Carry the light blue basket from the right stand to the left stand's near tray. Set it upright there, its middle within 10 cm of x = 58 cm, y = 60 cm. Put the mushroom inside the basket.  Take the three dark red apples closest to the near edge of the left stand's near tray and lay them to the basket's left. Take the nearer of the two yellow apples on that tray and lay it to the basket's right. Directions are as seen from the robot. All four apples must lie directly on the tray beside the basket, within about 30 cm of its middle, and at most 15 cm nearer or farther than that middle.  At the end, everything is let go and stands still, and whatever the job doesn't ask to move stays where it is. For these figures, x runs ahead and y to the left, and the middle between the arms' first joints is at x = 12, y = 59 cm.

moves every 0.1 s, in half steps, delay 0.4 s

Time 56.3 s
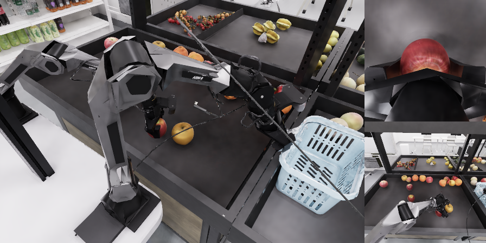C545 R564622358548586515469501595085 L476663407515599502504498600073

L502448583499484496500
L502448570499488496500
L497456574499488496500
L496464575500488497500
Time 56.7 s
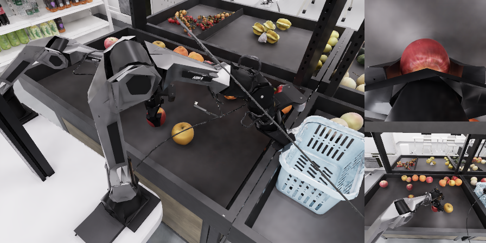C545 R564622358548586515469501595085 L475661419513599503494498600073

L494466584500486497500
L495466568500488497500
L493464572501488494500
L494464576501486492500
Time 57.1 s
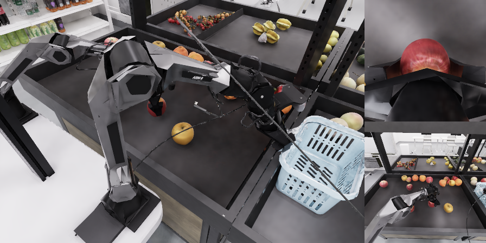C545 R564622358548586515469501595085 L475659430513599503486498599073

L493464585501486492500
L498464571501488492500
L499464573503488490500
L497464577503488488500
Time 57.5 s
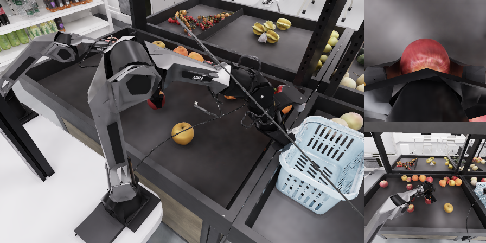C545 R564622358548586515469501595085 L473659441512599504478499598073

L496466585505486486500
L499464570505488486500
L498468576505488486500
L498468581507486485500
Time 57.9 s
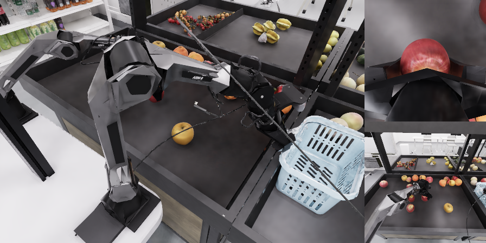C545 R564622358548586515469501595085 L471659454513599505469499595073

L497466591507484482500
L500464574507488485500
L495466578507488485500
L492468580508486484500
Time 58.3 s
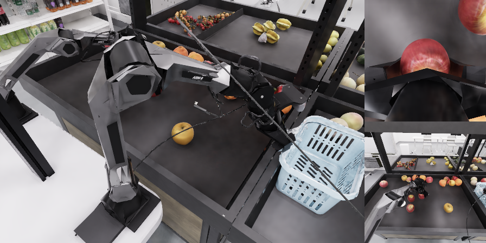C545 R564622358548586515469501595085 L469660466515599507461499592073

L488470588508484484500
L492468570508488484500
L480478567506486488500
L478482561506486488500
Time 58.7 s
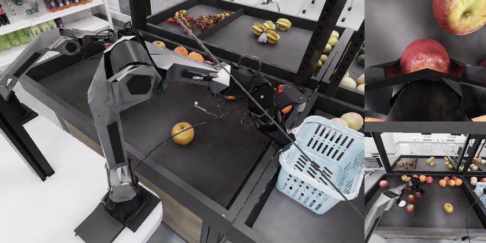C545 R564622358548586515469501595085 L466662477517598510454499589073

L475482558506486491500
L481478551506488491500
L489470543506490491500
L495476534506494491500
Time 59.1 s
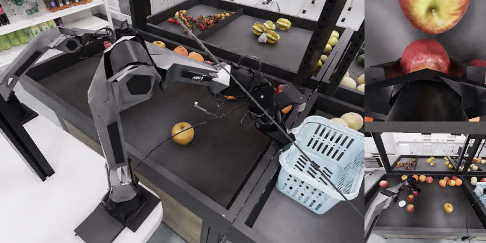C545 R564622358548586515469501595085 L461664488519597513447499584073

L499482523506496491500
L501486519504496492500
L502490516504498492500
L502494516504496492500
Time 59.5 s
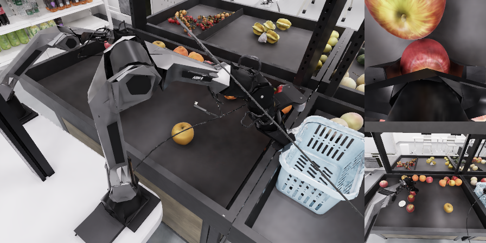C545 R564622358548586515469501595085 L457667494519597514442500581073

L499500518504496495500
L496504518504496495500
L493506518
L495506516502496496514
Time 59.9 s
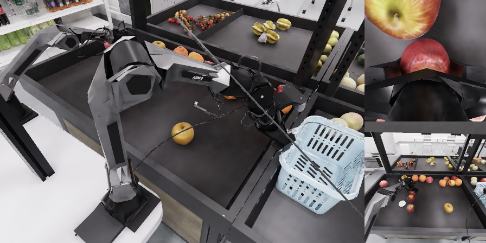C545 R564622358548586515469501595085 L457667495520597515441500581073

L493504515500498497513
L491502512499498498508
L500482510
L508464511505500494500
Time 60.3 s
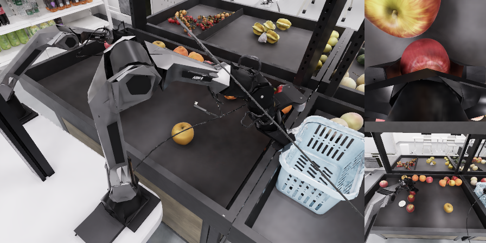C545 R564622358548586515469501595085 L457668495522596516440500580075

L510462510505500494500
L510470507505500494500
L506482505
L501494502
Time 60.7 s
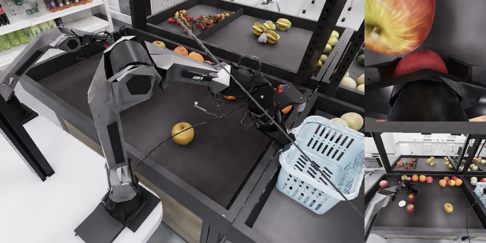C545 R564622358548586515469501595085 L454673496519597515439500579085

hold
hold
hold
hold
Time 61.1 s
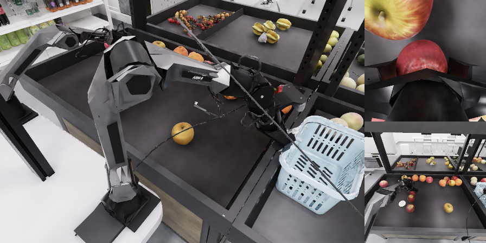C545 R564622358548586515469501595085 L456669497522596517439500579085

hold
L495478496
L490456493
L481434487500506503500
L471422481501510504500
L465430476500512507500
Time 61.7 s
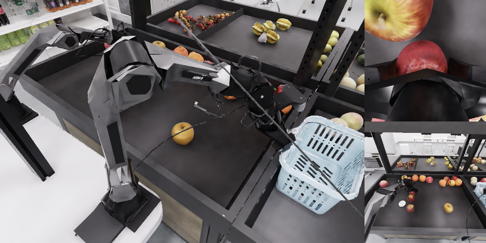C545 R564622358548586515469501595085 L456669497522596517439500579085

R509500488504514502495 L451442471499522513500
R517500475506530505495 L438452466500532517500
R516500478506528505490 L451474474499526516500
R521500472505532504490 L448488473499530516500
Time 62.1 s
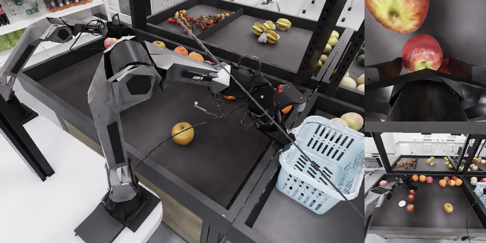C545 R564622358548586515469501595085 L454657495523596518442499581085

R524498468505536504490 L443496473499534518500
R529498461506544505490 L431508466498542521500
R531498458506548505492 L429516468498544521500
R530498456505550504500 L428530469498544521500
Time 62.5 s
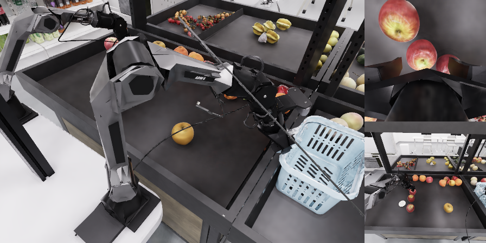C545 R565622356548587512480498598076 L447648492521596517454495589085

R528500457505550504500 L431542471499544518500
R526498458502546503500 L438548476497542517500
R523498461501540502500 L445550479496538515500
R518496464501534502500 L454548482497530512500
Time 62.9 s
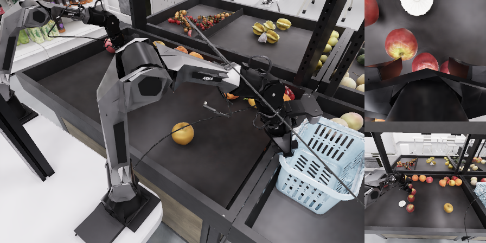C545 R569623351547588504504494600064 L437646487516598513476491597085

R515496469500528500500 L463544483495524511500
R513496473498522501500 L469540485495518511500
R509496476497518500500 L474538485494516509500
R508494477497514500500 L477536485494512509500
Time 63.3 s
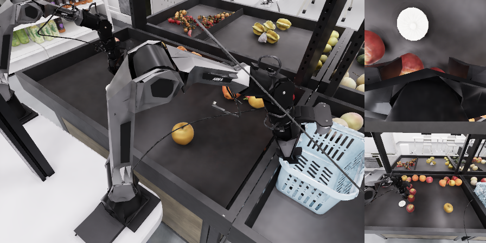C545 R573623346545589495528492596064 L427651484512599510499490599085

R508494477497514500500 L478534487494510509500
R509494478496512501500 L478534487493510508500
R507494480494512499500 L478534487493510508500
R506494478494510499500 L476534488494510509500
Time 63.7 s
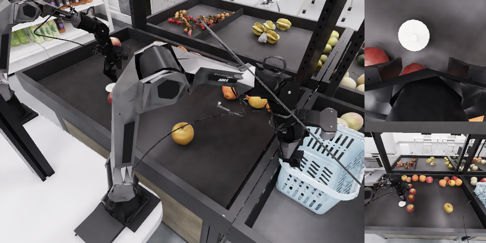C545 R575624344544589491539490591064 L423654483510599509510489599085

R504492482494508499500 L483530487493504508500
R503492483496504501500 L486526488493502508500
R501490484 L489524488493500508500
R502492486 L489524488492500506500
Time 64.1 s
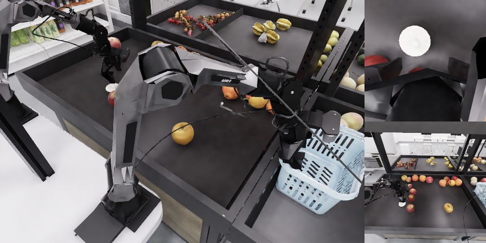C545 R576624343543589489544490589064 L421655482510599509516489598085

R501492487 L489524488492500506500
R501492487 L489524488493500508500
R499494488 L489522488492498506500
R501494492 L492518489494498505500
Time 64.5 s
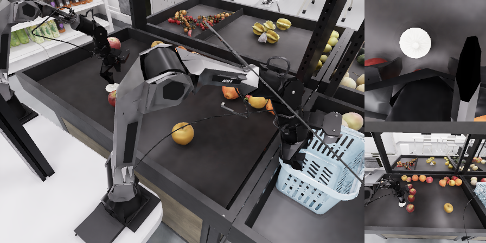C545 R576624342543589487547490588064 L421656482509599509518489598085

R501496494 L493512490495498504500
R500496497 L494506492
L496504495
hold
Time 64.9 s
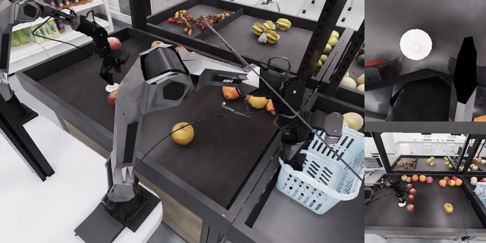C545 R576624341542590486548491588064 L420658482508599508519491598085

hold
hold
hold
R506506491500514500500 L490510497500506503500
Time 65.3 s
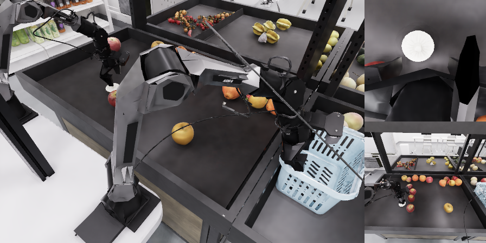C545 R577624340543589485547492588064 L420659481508599507519492598085

R513512481500526500500 L484522495501512504500
R523524473502534499500 L478534494501516504500
R526540471503534500500 L480540497501518504500
R528554474501522502500 L491538504503514500500
R526558478500512500500 L498530507503510500500
R525554484 L500524507504508499500
R525544489 L500520507503506498500
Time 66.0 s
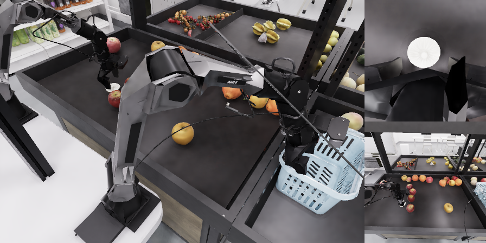C545 R579625337541589480557491582064 L416662479505600504522495597085

R515530494 L500514507503506498500
R512526496 L500512507503506498500
R512522496 L503512508
R512520496 L505514506
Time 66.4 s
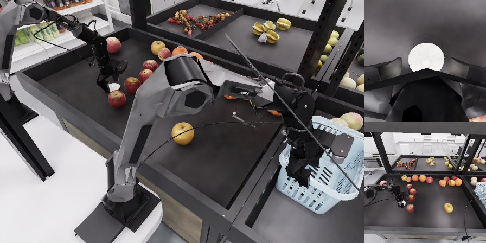C545 R583633334539589477563492577064 L415667479504600503526496597085

R512518496 L505514506
R512516496 L505512506
R512514496 L505512506
R512514496 L505512506
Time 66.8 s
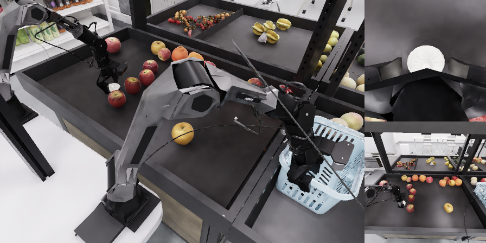C545 R584637333539589477563492577064 L415669479504600504527495596085

R509510498 L505508506
R507504500 L504504505
R506500501 L504502505
R504498502502502499460 L504500505502502499460
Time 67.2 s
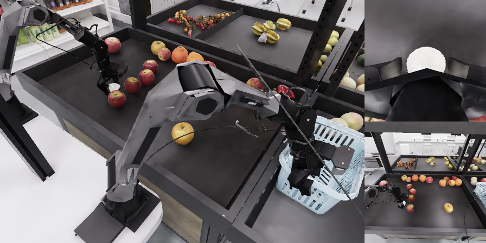C545 R586641332539589477563492577064 L415671479504600504527495596085

R504498502502502499460 L504500505502502499460
R504498502502502499460 L502500503502502499460
R501500502502502499470 L502500503502502499460
R500500500502502499484 L502500503502500499460
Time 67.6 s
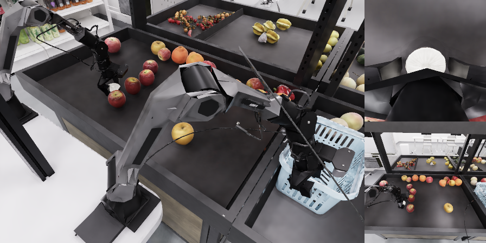C545 R586642332539589477563492577057 L415672479505600504528495596078

R498502501500502500487 L502500503502500499460
R498502501500500500487
R498502501500500500487
hold
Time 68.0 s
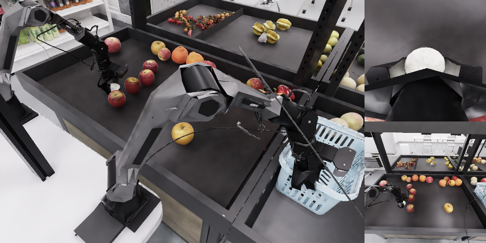C545 R587641332540589477563492577015 L415672479505600504529495596067

hold
hold
hold
L500476500498494501490
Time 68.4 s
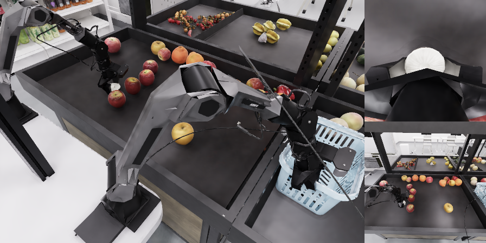C545 R587641332540589477563492577015 L416672480505600505529494596067

L500454500497490500490
L503442500494474499490
L508436501490462497490
L512442503489454495490
L511450502486450495490
L513452501486450495490
L513454501485450493490
L514452499485450493490
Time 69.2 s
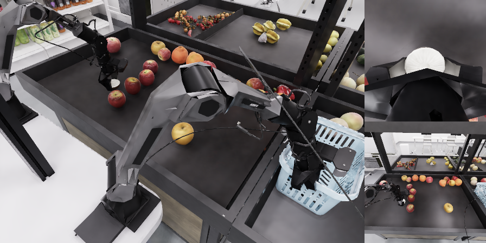C545 R587641332540589477563492577015 L416666480505600503516496599067

L516452498484450495490
R499474498 L516452498484450495490
R500448500 L516454498484450495490
R499422506 L516458498486456495490
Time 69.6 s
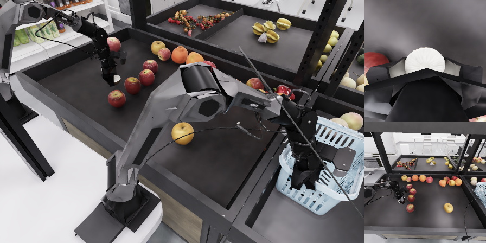C545 R587641332540589477563492577015 L418660481507600499489502599067

R500398510502498499490 L515460497488462497490
R506380515505496494490 L513462498489466495490
R513394518507496490490 L509468496492476496490
R509400536507490490490 L510468497492476496490
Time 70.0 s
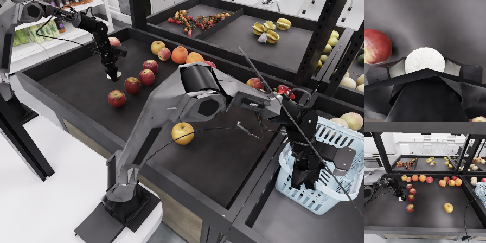C545 R586640331538589477563493577015 L420655481510599494463509592067

R501404552507484492490 L512466496490474497490
R495398564507480492490 L513462498489470495490
R498412551507484492490 L510468497490476497490
R486428569505476494490 L509468496489476495490
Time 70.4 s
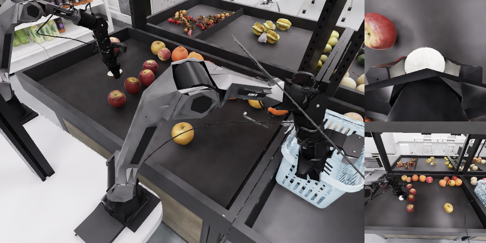C545 R585630332537590478562494578015 L421653482512599492448513584067

R478442575505472496490 L512466496489474495490
R473444582504468495490 L514464495489470495490
R466450589506466495490 L515462497489468495490
R462458590506466495490 L515462497486466495490
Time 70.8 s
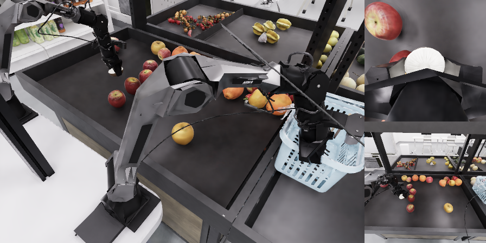C545 R584621339538591482555494583015 L423650482514599490437517576067

R460466587505468496490 L515460497486466495490
R460470587506468495490 L515460497486466495490
R460472587505468494490 L515460494486468495490
R461472588507466492490 L515460494486468495490
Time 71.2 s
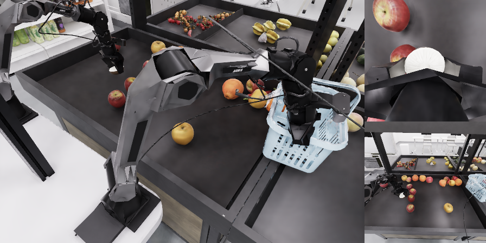C545 R579617351539592489540494591015 L424647482516598488426520564067

R479472565508476491490 L512466493490478497490
R477472567510476493490 L511466495492478496490
R470474571510474493490 L514464495491474494490
R462476583510470493490 L516460495488470494490
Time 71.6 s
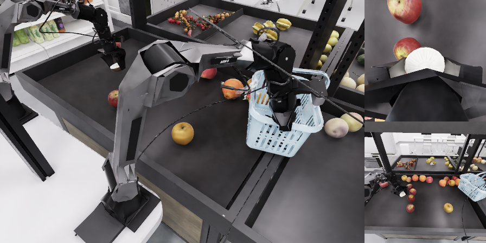C545 R572617362538592494526496597015 L426645483519597487417523551067

R473476567510478493490 L514464495491478494490
R471476569512476493490 L512462493491478494490
R466478572512474493490 L512462493489476495490
R459480582512470493490 L516458495488470494490
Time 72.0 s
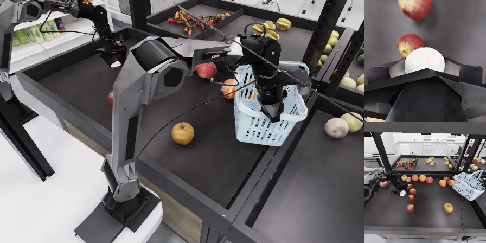C545 R565617373538592500509496600015 L427642483522597486410525536067

R469478570511478495490 L514462495491478494490
R466480569511478495490 L514462495491478494490
R462482573511476495490 L514460495491476494490
R455486580511470495490 L515458494488470494490
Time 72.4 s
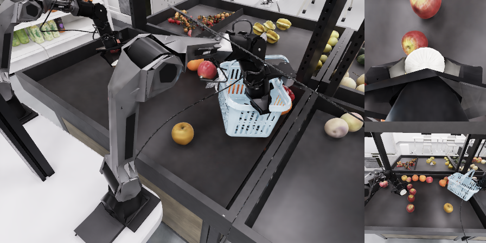C545 R559618382538592506495496600015 L429640484524596486406527523067

R465482568512476496490 L512462493491478494490
R463484567512476496490 L512462493491478494490
R458486571512476496490 L515460494490476493490
R449488579512472496490 L516456495490470493490
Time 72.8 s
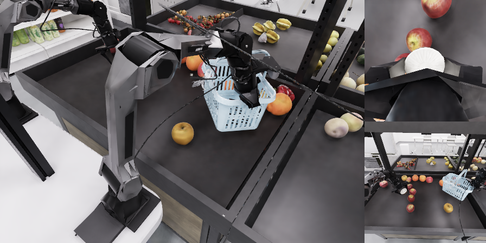C545 R552619391536592511481496598015 L430638484527595486404528509067

R460484567513478498490 L515460494492476493490
R458488568513478498490 L515460494492476493490
R452492570513476498490 L516460495491476492490
R445496577513472498490 L518458497491472492490
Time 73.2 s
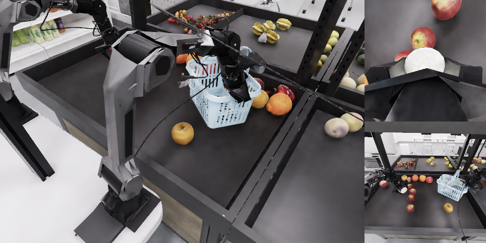C545 R545621399535592516467496594015 L431636484529595486404529495067

R456494565514478499490 L516460495493478490490
R454498566513478501490 L516460495493476490490
R448504568513476501490 L519460496493474490490
R440510574513474501490 L519460496491470492490
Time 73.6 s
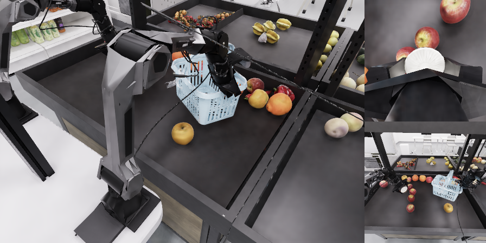C545 R537623407532592522454495589015 L432634484531594487406528481067

R452506563511480502490 L518464497494476492490
R449508559511480502490 L519462499496476491490
R445512560511476502490 L522460499495474489490
R436516565511474502490 L523458498495470489490
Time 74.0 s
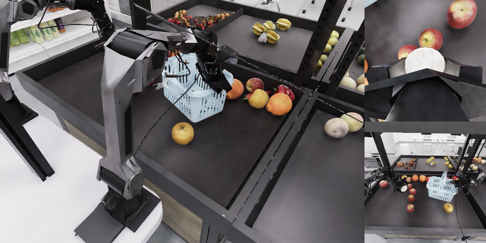C545 R529625415529592528442494581015 L433631484533593488410528468067

R447510556511480502490 L522464496495478489490
R449518549510482503490 L524464495495476489490
R454522546511484502490 L522464493495476489490
R458526544511484502490 L522462493493474490490
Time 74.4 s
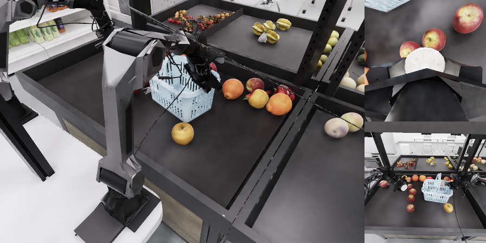C545 R520629421525592531431494572015 L434629485536593490415528455067

R462520540510488503490 L520464493495478489490
R476516535510494503490 L520468493495480489490
R489512528511498502490 L521468495496482491490
R495512526512502503490 L520470493496484491490
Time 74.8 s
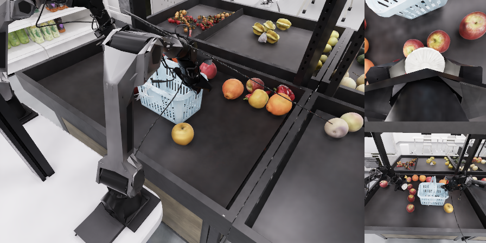C545 R512635426520592534422494563015 L435627486538592493423528443067

R498512521510502503490 L518472491496486491490
R497512520508502504490 L518470494498488491490
R496514515505502504490 L516470495498488491490
R497516512505502504490 L517472493498490491490
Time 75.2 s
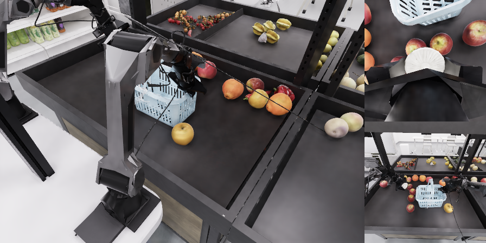C545 R508639428518592535419494558015 L436625486540591494429527435067

R497520512 L515472494498490491490
R495516511 L515474494498492491490
R497512510 L514476495500494493490
R496512508 L512478493500498493490
